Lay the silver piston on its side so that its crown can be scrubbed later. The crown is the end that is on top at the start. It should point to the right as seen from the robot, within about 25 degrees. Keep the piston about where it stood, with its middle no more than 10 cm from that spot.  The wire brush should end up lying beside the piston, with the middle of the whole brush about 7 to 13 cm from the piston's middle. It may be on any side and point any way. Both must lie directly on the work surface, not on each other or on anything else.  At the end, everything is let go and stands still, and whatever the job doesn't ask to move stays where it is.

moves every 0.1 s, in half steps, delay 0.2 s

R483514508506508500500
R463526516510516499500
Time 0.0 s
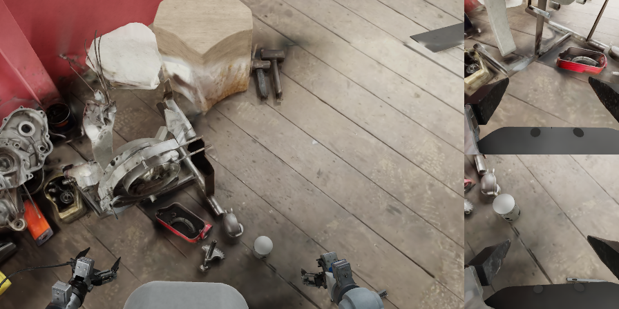C564 R572826315486585551597500526102e609727197 L409820324524556579596499472102e391738182

R443538518513520502500e474558508
R437538524514520503500e471562513
R443538515510516502500
R444538520513518502500
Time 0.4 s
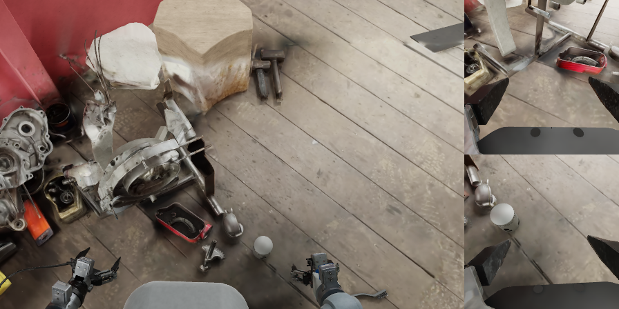C564 R566831319494580559599497514102e603736197 L409820324524556579596499472102e391738182

R443540524514522500500
R444540517510520502500e439566508
R444538520511518503500e439560511
R446540524514520500500
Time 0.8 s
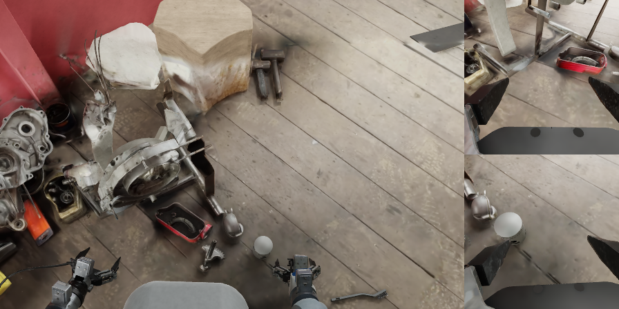C564 R555839323504574567600496499102e590751196 L409820324524556579596499472102e391738182

R446542515511520500500
R447542517511520500500
R450540520511520500500
R449540515510516502500
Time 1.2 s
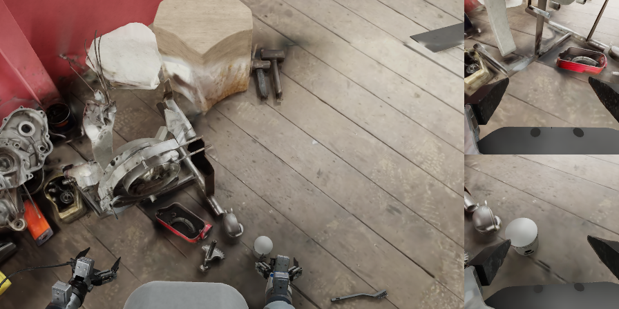C564 R545846328514567573599497484102e576762198 L409820324524556579596499472102e391738182

R470526509506510500500
R477522508503508500500
R478518512506510500500e484520529
R473518509506510500500e489520532
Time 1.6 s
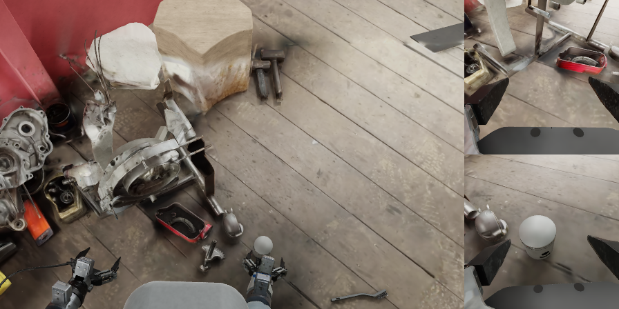C564 R537852330521563575597498474102e563769201 L409820324524556579596499472102e391738182

R477516508504506499500
R481512507503504500500
R489510505503504500500
R491508505503504500500e508510526
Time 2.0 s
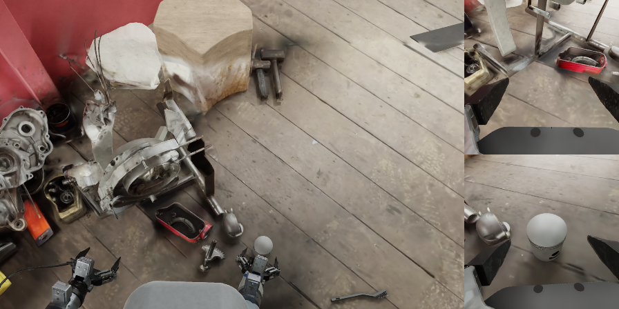C564 R533855332526560576595499468102e560773206 L409820324524556579596499472102e391738182

R490508504503504500500e516510529
R490504507
R490506504501502499500
R493506504
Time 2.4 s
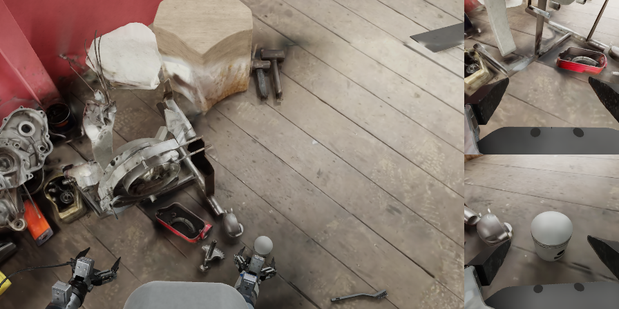C564 R531856333528558576594500465102e560774210 L409820324524556579596499472102e391738182

R491504503501502501500e513506523
Re519504520
R498498504
hold
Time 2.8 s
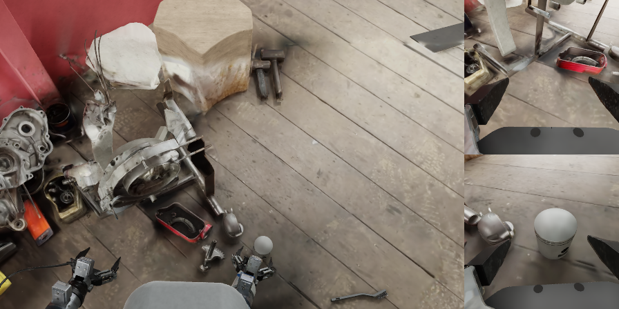C564 R530857333530558576593501463102e560775212 L409820324524556579596499472102e391738182

hold
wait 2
R515516505
R531528507
R528520504
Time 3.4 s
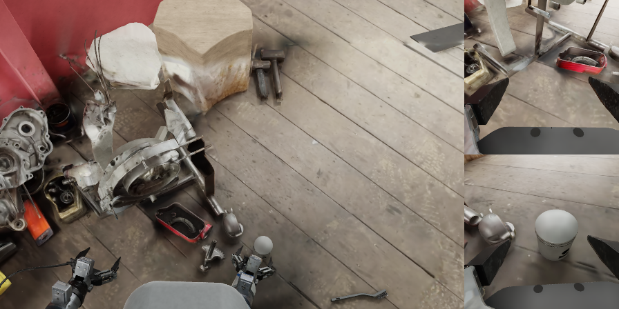C564 R530858334529557576593501464102e561776213 L409820324524556579596499472102e391738182

R515516513
R506518521e513508534
R509516524e516508537
R508512520
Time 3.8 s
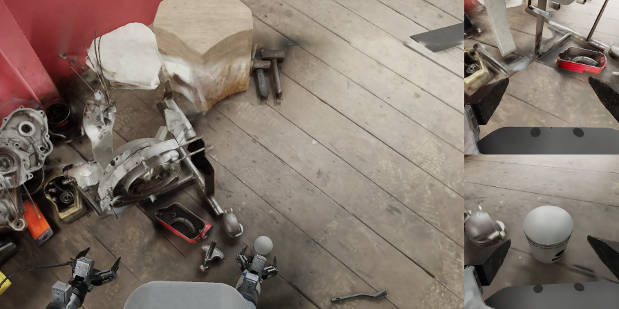C564 R534862335529558576593501464102e562776215 L409820324524556579596499472102e391738182

R505510514
R504510510
R503506509
R503506509e509502519
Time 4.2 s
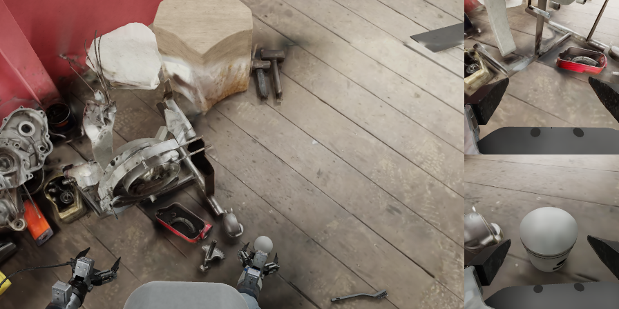C564 R536865339530557576593500464102e564777220 L409820324524556579596499472102e391738182

R501506510e512502522
R504504510
R504504507
R503504503
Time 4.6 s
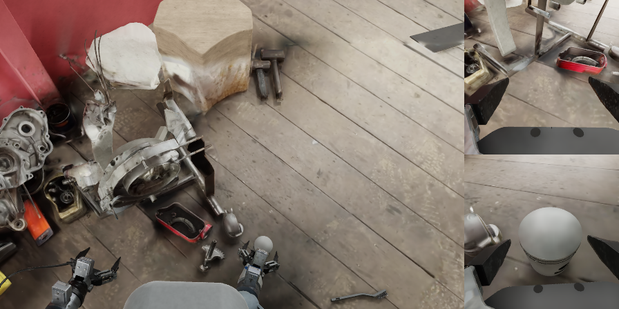C564 R536866340529558576593501464102e565777223 L409820324524556579596499472102e391738182

hold
hold
hold
hold
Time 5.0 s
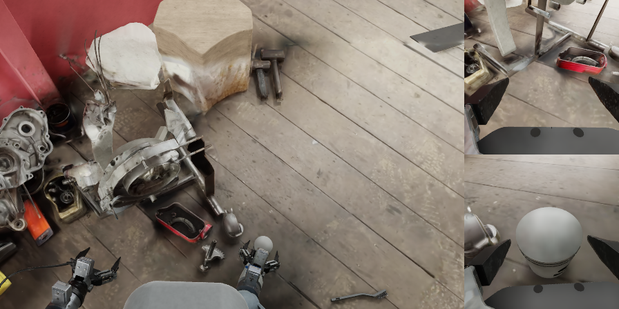C564 R536867341530557576593500464102e565778224 L409820324524556579596499472102e391738182

R499498501500500500460
R499500501500500500460
R500500500500500500460
R500500500500500500460
R500500500500500500460
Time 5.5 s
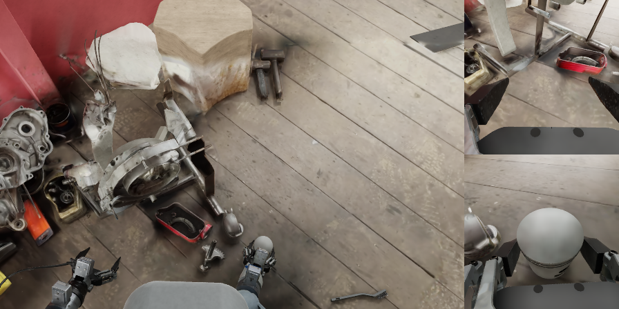C564 R536867341530557576593500464069e565778224 L409820324524556579596499472102e391738182

R500500500500500500460
R500500500500500500460
R500488500
R500476500
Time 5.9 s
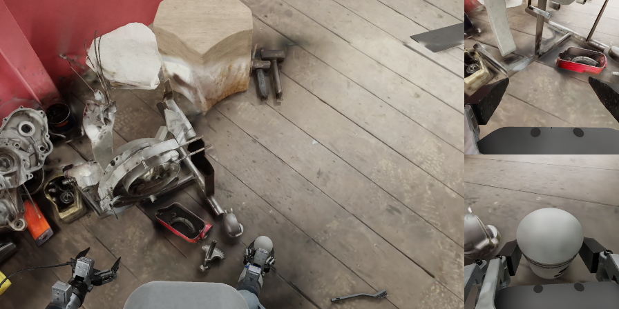C564 R536867341530557576593500464067e565778224 L409820324524556579596499472102e391738182

R499474499496506507490
R496478498492510515490
R498480504489516521490
R501486504485518525490
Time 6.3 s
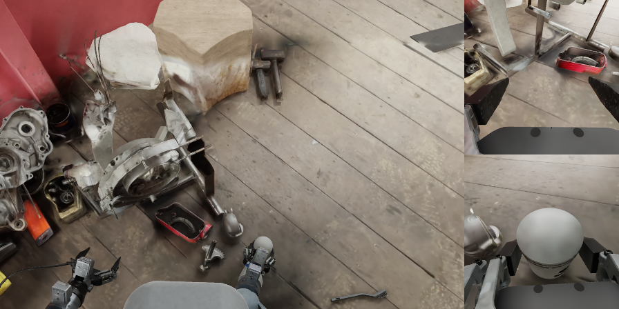C564 R536864340529561573592502461067e566777223 L409820324524556579596499472102e391738182

R501488507485520528490e504500510
R501488507486520526490e504502513
R504486510487518524490
R504486510485520525490
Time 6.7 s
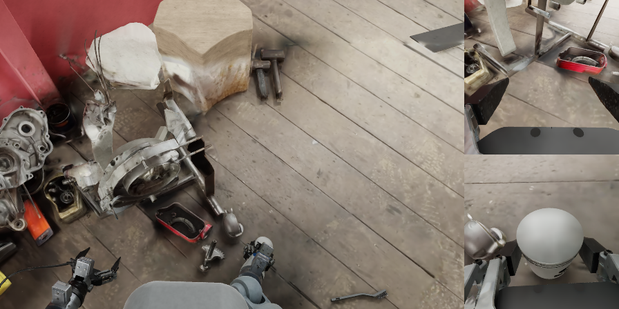C564 R535864338525575561585514448067e565777223 L409820324524556579596499472102e391738182

R501486510486520526490
R502486511486520526490
R504490510485520525490e505504526
R502488511485520525490e509504530
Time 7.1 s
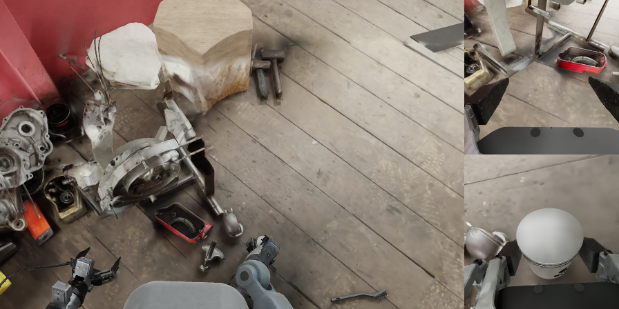C564 R534864338517587547573521435067e564778225 L409820324524556579596499472102e391738182

R507488513485518525490
R508490512485520525490
R505492509485520525490
R503494506485520525490e509502527
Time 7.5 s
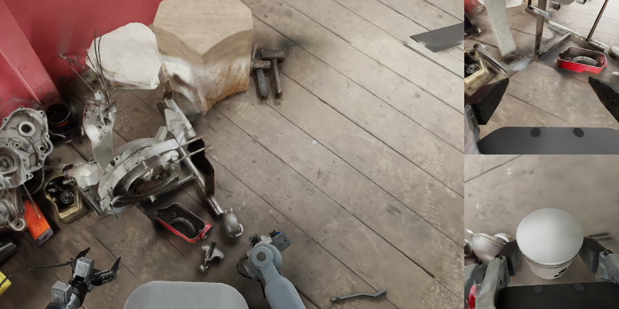C564 R534864337504594534558525423067e564779229 L409820324524556579596499472102e391738182

R505494506484520526490e517500530
R510494507484518524490
R511496509484520524490
R505496506482520525490
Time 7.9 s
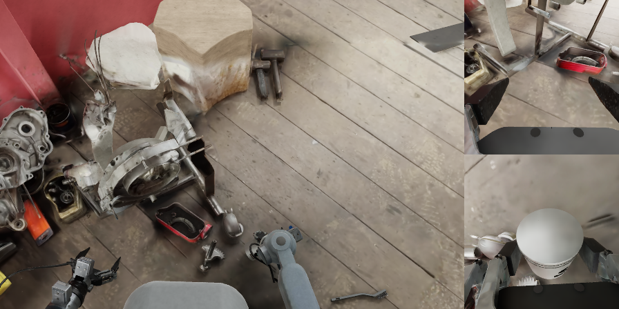C564 R532863337488597521542524412067e565779234 L409820324524556579596499472102e391738182

R504496504482520525490e526494530
R503496506484520526490e537490531
R511500503484518524490
R507500502482520525490
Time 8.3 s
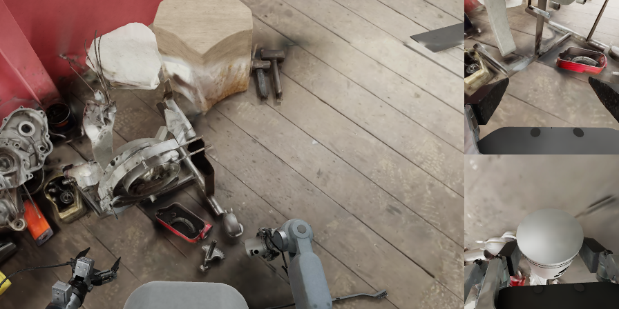C564 R531862337471595511524519405067e566779239 L409820324524556579596499472102e391738182

R506498503482520525490e523492528
R501498504482520525490e532488528
R510500502482518522490
R506500500482518525490
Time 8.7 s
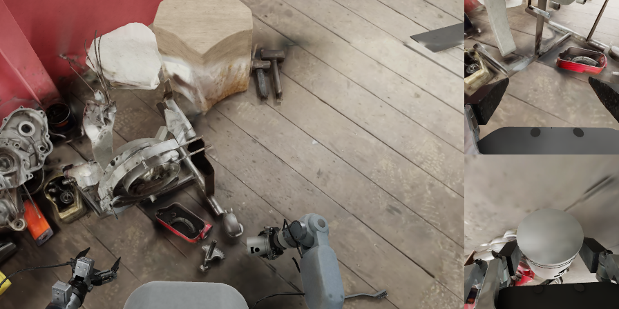C564 R531862337454589504508509401067e569778244 L409820324524556579596499472102e391738182

R506500503490512515490e512494516
R504500504498504504490e515494508
hold
hold
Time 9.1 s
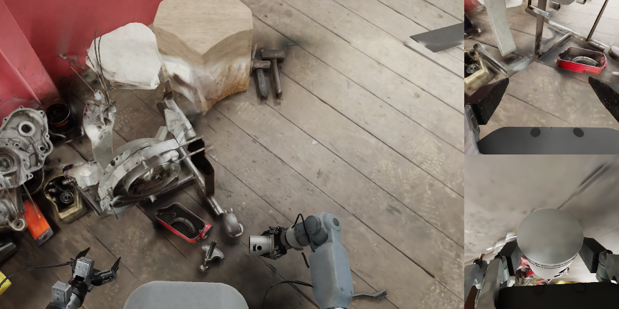C564 R531862336443582501497500400067e572777248 L409820324524556579596499472102e391738182

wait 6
R500514500
R500526500
R499522496
R496520498e510494510
